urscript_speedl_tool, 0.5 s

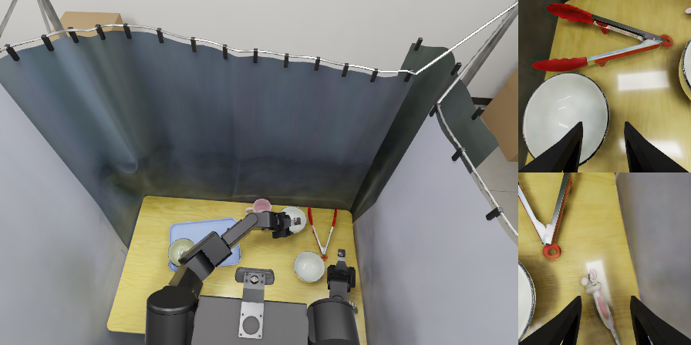R 362 1253 404, 34 76 55, 94 -28 -20, 45. L 164 1249 579, 64 74 18, 2 21 -98, 39. Camera 1357, 2 82 57, 100 -2 0

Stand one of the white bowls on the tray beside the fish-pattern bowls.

speedl(in_tool([0.000, 0.000, 0.000, 0.00, 0.00, 0.00]), a=5) # right
rq_move(142) # right
speedl(in_tool([-0.013, 0.001, 0.043, 0.00, 0.00, 0.00]), a=5) # left
rq_move(154) # left
